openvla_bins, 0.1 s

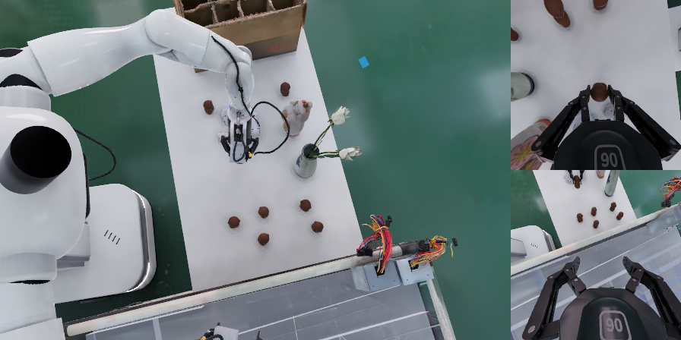R -39 385 929, 20 -26 95, 98 14 -17, 95. L -53 -42 1317, -3 51 86, -100 -6 0, 40. Camera 1333, 0 -24 -97

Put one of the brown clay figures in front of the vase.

128 128 128 128 128 128 245 128 130 132 129 128 129 0
